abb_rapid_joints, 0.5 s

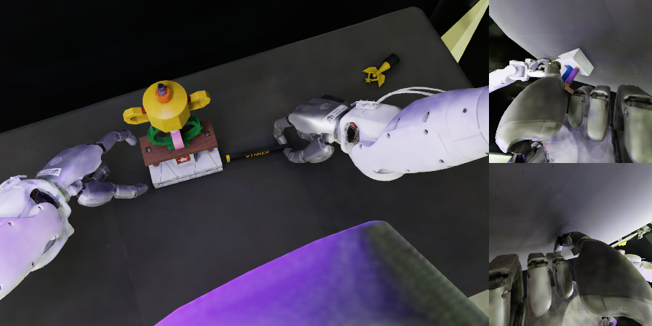R joints 100 -34 -63 83 -51 -35 3, 482 -170 13, 4 50 -86, -100 9 0, 4, tips -25 -90 193, -21 -98 190, -14 -76 99, 6 -79 90, 22 -88 79. L joints 95 -32 -52 70 -43 -19 21, 525 107 63, -5 -62 -79, 100 -8 0, 79, tips -56 53 198, -54 145 199, -18 73 100, 1 74 93, 22 80 85. Camera 187 29 789, 35 -14 -93, -37 -93 0
T_ROB_R: MoveAbsJ [99.9,-34.1,-63.0,82.8,-50.9,-34.5,2.6], vmax, fine, tool0;
T_ROB_R: g_MoveTo 4.0;
T_ROB_R: Set_thumb [-25.4,-89.5,193.2];
T_ROB_R: Set_index [-21.0,-97.9,190.2];
T_ROB_R: Set_middle [-13.6,-76.3,99.5];
T_ROB_R: Set_ring [5.9,-79.0,90.2];
T_ROB_R: Set_little [22.2,-87.8,79.2];
T_ROB_L: MoveAbsJ [94.7,-32.2,-52.0,69.7,-42.5,-19.4,20.6], vmax, fine, tool0;
T_ROB_L: g_MoveTo 78.7;
T_ROB_L: Set_thumb [-56.1,53.2,198.1];
T_ROB_L: Set_index [-53.8,145.4,198.9];
T_ROB_L: Set_middle [-18.3,73.3,99.9];
T_ROB_L: Set_ring [1.0,74.2,93.0];
T_ROB_L: Set_little [21.6,80.3,85.3];

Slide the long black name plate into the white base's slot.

T_ROB_R: g_MoveTo 0.0;
T_ROB_R: Set_thumb [-25.3,-89.4,193.2];
T_ROB_L: MoveAbsJ [91.4,-32.0,-48.4,66.5,-44.4,-18.1,21.5], vmax, fine, tool0;
T_ROB_L: g_MoveTo 81.7;
T_ROB_L: Set_thumb [-55.9,53.6,198.2];
T_ROB_L: Set_index [-53.6,144.8,199.0];
T_ROB_L: Set_ring [1.1,74.1,93.1];
